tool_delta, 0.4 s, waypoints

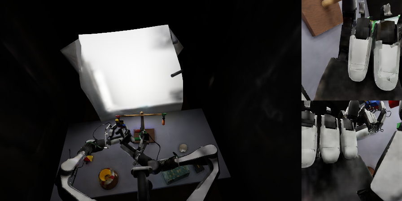R -117 851 484, 13 48 86, 99 0 -16, 66, tips 41 112 69, 43 21 77, 27 72 3, 40 72 -13, 54 69 -27. L -241 1000 617, 18 26 95, 98 3 -19, 52, tips 29 -102 69, 26 -24 72, 28 -67 7, 43 -64 -4, 59 -60 -15. Camera 1175, -2 76 65, 100 3 0

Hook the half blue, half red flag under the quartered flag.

R500500500500501500505t500499500i500502500 L497502491501499499482t500500500
